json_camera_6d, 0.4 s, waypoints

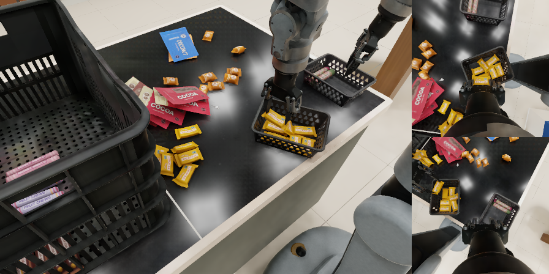R 417 -200 811, -19 58 80, 39 -70 60, 43. L 194 -55 752, 7 60 79, 72 52 -46, 58. Camera 626, 0 -65 -76
{"right": {"position": [0.417, -0.200, 0.811], "rotation": [-0.900, -0.426, 0.096, 0.394, -0.697, 0.599], "gripper": 0.043}, "left": {"position": [0.194, -0.055, 0.752], "rotation": [0.688, -0.605, 0.401, 0.723, 0.519, -0.457], "gripper": 0.058}}

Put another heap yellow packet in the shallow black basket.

{"right": {"position": [0.417, -0.200, 0.811], "rotation": [-0.898, -0.431, 0.090, 0.394, -0.695, 0.601], "gripper": 0.044}, "left": {"position": [0.249, -0.047, 0.768], "rotation": [0.830, -0.484, 0.278, 0.551, 0.632, -0.545], "gripper": 0.042}}
